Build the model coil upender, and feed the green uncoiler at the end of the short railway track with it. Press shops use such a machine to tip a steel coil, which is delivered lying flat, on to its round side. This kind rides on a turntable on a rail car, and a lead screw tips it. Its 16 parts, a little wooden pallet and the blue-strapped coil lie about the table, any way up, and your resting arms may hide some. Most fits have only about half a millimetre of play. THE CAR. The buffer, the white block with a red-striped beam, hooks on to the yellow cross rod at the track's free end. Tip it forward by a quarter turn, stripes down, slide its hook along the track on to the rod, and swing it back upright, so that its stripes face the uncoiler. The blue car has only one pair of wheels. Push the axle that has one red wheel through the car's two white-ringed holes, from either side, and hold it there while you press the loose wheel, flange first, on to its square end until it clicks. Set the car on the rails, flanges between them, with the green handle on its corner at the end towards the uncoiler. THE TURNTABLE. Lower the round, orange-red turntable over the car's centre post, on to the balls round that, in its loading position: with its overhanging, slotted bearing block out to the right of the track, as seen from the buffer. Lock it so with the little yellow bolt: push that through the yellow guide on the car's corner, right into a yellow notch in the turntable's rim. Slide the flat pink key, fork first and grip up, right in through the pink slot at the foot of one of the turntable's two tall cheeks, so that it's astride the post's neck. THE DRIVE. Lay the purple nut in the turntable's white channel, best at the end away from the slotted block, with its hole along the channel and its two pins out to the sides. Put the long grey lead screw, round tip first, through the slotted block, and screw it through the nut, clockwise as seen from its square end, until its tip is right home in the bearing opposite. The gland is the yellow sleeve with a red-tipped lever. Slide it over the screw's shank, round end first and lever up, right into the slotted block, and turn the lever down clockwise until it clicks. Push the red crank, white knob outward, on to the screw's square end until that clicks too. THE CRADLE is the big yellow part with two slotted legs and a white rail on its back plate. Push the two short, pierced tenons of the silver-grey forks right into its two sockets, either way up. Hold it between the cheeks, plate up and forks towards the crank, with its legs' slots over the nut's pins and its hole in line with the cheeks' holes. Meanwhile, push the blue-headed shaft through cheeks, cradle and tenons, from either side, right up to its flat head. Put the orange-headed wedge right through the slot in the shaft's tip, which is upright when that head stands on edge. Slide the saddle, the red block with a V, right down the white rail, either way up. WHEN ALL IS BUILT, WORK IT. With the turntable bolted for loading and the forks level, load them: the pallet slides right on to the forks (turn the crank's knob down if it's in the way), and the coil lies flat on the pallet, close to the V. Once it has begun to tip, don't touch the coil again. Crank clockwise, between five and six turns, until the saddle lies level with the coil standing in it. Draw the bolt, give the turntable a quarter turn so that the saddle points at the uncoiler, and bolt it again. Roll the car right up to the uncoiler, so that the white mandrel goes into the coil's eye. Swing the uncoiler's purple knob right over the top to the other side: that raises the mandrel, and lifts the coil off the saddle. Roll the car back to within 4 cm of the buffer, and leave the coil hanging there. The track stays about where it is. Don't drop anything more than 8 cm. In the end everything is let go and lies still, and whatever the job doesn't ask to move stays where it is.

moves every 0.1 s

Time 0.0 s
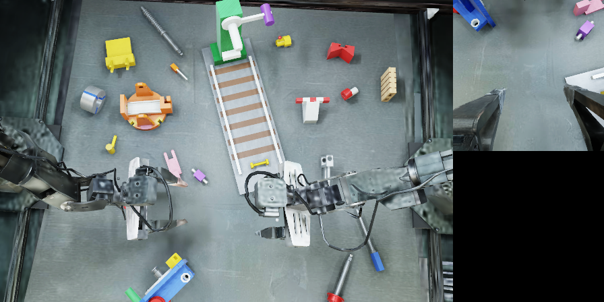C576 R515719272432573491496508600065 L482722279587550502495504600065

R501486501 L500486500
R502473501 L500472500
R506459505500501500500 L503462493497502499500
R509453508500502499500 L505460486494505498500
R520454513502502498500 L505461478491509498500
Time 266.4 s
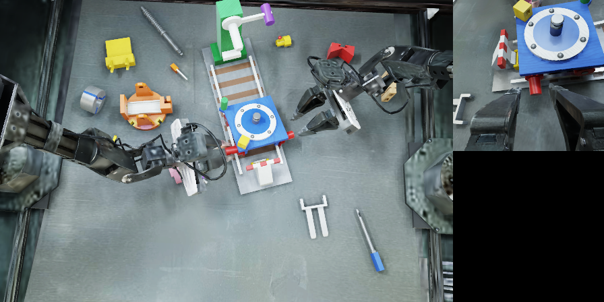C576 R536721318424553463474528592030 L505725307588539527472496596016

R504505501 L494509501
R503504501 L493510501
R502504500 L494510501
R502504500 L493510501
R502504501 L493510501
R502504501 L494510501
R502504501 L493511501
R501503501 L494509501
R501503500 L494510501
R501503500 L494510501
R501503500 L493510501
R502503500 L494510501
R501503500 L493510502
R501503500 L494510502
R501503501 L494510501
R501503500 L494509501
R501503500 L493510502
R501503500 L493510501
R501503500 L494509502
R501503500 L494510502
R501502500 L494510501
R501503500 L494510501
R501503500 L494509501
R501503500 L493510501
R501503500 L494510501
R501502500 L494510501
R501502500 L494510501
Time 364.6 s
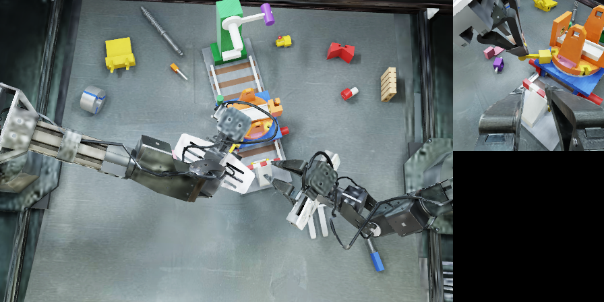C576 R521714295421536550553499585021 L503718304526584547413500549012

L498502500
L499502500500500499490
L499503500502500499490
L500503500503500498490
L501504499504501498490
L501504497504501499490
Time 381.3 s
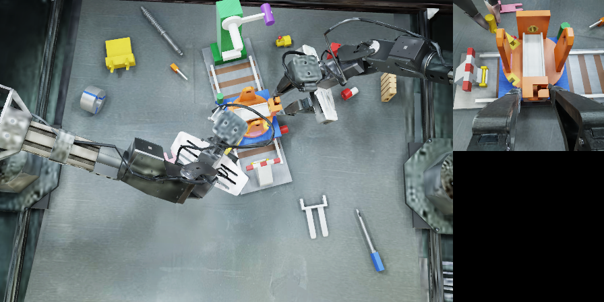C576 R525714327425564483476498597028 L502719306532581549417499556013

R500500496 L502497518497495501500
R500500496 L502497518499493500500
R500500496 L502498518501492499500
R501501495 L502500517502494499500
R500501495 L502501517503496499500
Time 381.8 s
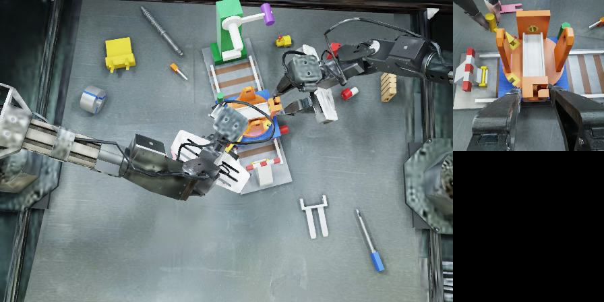C576 R525714327425564483476498597028 L502718306530582548415500553013

R500501495 L502501517503497499500
R500500496 L502501517503497499500
R500500495 L502501517503497499500
R500501495 L502502517502497500500
R500501495 L502502516502498500500
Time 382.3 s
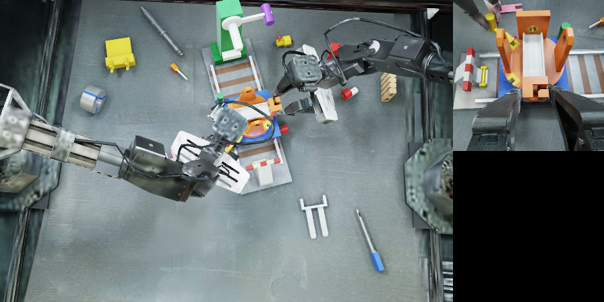C576 R525714327425564483476498597028 L503718306531581549415500553013

R500501495 L502502517502497500500
R501501496 L502502517502497500500
R500501495 L502502517502497500500
R500501495 L502501517502497500500
R500501496 L502502517502497500500
R500501495 L502502516502497500500
R498501494 L503501516502496500500
R498502493 L503501516502496500500
R497502493 L504501515502496500500
R497502492 L505500514502495499500
R496503491 L505500513502495499500
R496503491 L505499512502496499500
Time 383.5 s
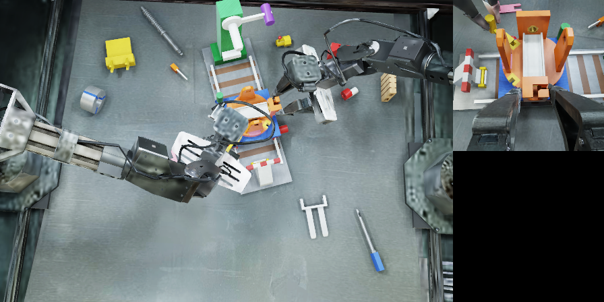C576 R524714327425564484477497597028 L503718307529581551414499551013

R497502491 L505499512501497499500
R497502491 L505500511
R497502491 L504501511
R497503491 L504500511
R497503491 L504500511
R497503491 L505500511
R497502491 L504501510
R497502491 L504499511
R497502491 L504500510
R497503491 L504499510
R497502491 L503500510
R497502491 L504500510
R498502492 L505499511501497500500
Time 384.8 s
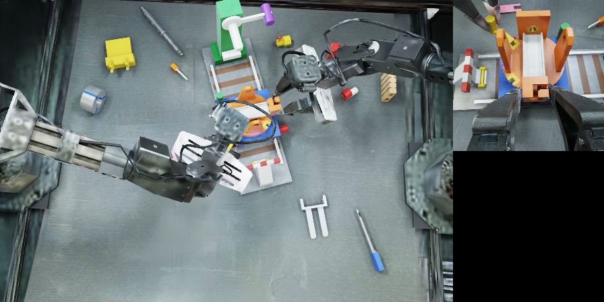C576 R524714327425564484477497597028 L503718307529581551414499550013

R498501491 L505499511502495500500
R498501492 L504499511503494499500
R498502492 L504499510504496499500
R498502492 L503498509504498499500
R499502492 L502499508502500500500
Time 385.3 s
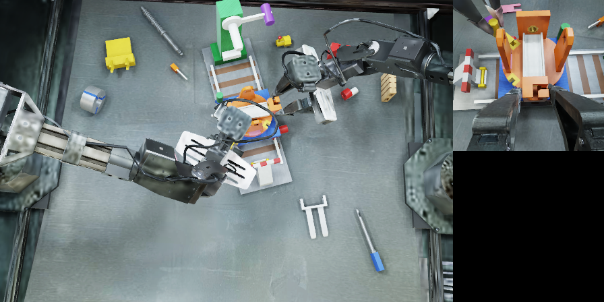C576 R524714327425564484477497597028 L504718309527579555412497547013

R498501492 L502499507
R498501492 L502499507
R499501492 L502499508500499500500
R498502492 L503499508
R498502492 L502499508
R498502492 L502499508
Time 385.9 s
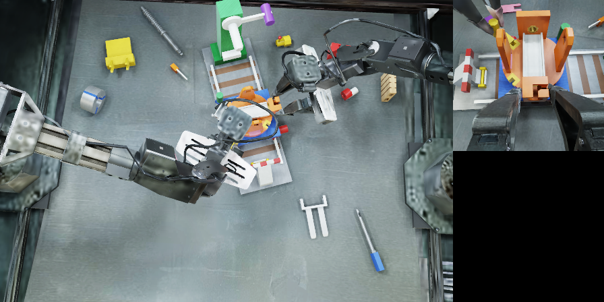C576 R524714327425564484477497597028 L504718309527579554412497548013

R498501492 L502499508
R498501492 L503499508
R499501492 L502499508
R499501492 L502499508
R498501493 L502499508
R498502491 L502499507
R498502492 L502499508
R498501493 L502499508
R498501492 L502499507
R499501492 L502499508
R499501492 L502499508
R499502492 L503499507
R498502492 L502500509
R499502492 L503499508
R498501492 L502499508
R498502492 L502499508
R498501491 L502499507
R499501492 L502499508
R498501493 L502499508
R498502492 L502499508
R499501492 L502499508
R499501492 L502499508
R498502492 L502499508
R498501493 L502500508
R499501493499497500490 L502499508
R499501493499496500490 L503499507
R499501494499496499490 L503499507
R499502496499496499490 L503500507
R499502495499496500490 L503500508
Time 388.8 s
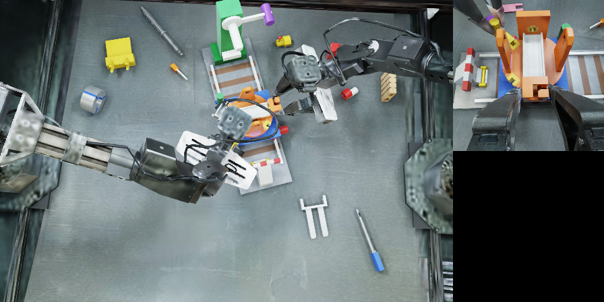C576 R524714327425564482475497597028 L504718308527580554412498548013

R499503495499497500490 L502499508
R499502496 L502499508
R499502495 L502500508
R499502496 L502500508
R499502496 L502500508
R499502496 L502499508
R499503495 L501500509
R499502495 L502499508
R499502495 L502499507
R499502495 L501500507
R499502495 L502499507
R499502496 L501499507
R499502495 L501499507
R499503496 L501499507
R499502496 L501499506
R499501496 L501499506
R499503495 L501499506
R499501496 L501499506
R499502495 L501499505
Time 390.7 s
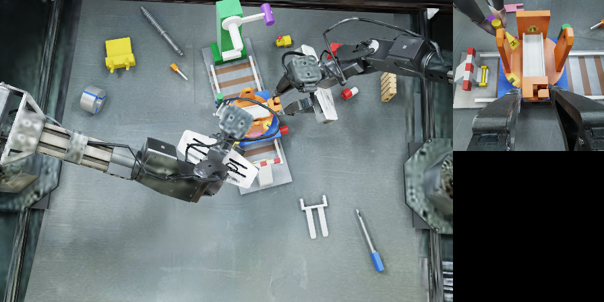C576 R524714327425564482474497597028 L505718309527580554412497547013

R499502495 L501499505
R499502496 L500499504
R499502496 L500500504
R499502496 L500500503
R499502496 L500499503
R499502495 L500499504
R499502496 L501499505499499501500
R499502495 L500500506500498501500
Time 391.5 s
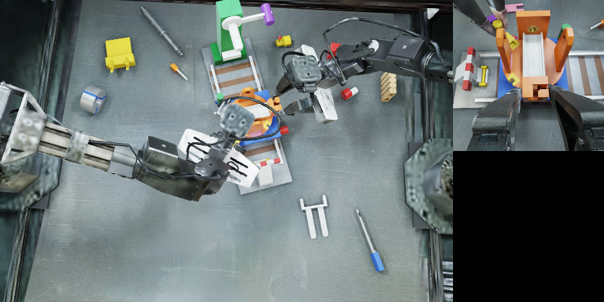C576 R524714327425564482474497597028 L505718310527580554412497548013

R499501495 L501500506501497500500
R499502495 L501499506
R499502496 L500499505501499499500
R499502495 L501499506
R499502496 L501500507
R499502496 L502499507
R499502495 L502499508
R499502496 L502499508
R499503495 L502499508
R499503495 L502499508
R499502495 L502499508
R499502495 L502499508
R499502496 L502499508
R499503495 L502499508
R499503495 L502499508
R499502496 L501500508
R499501496 L502499508
R499503496 L501499509
R499502496 L501500506
R499501498499499500490 L500500503500499500500
R500501498 L500500502
R499500500 L500501501
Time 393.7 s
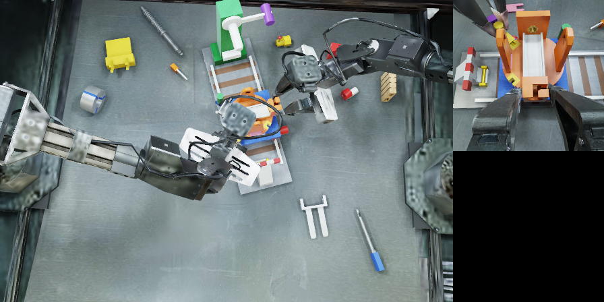C576 R524714327425564482474497597028 L506718310526579555412496547013

R500500499500499500514 L500501500500500500514
L500500501500500500514
L500501498500500500509
R500500505500501500491 L500501490
R500500505500501500490 L501502487
